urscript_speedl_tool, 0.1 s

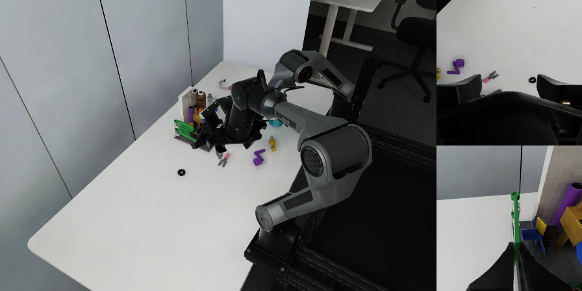R -87 785 893, -72 49 49, 57 1 82, 4. L 40 614 638, -12 97 23, -89 0 -46, 77. Camera 851, 0 69 73, 100 0 0

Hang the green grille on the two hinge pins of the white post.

speedl(in_tool([-0.008, 0.006, -0.010, 0.00, 0.00, 0.00]), a=5) # right
rq_move(255) # right
speedl(in_tool([0.000, 0.000, 0.000, 0.00, 0.00, 0.00]), a=5) # left
rq_move(59) # left
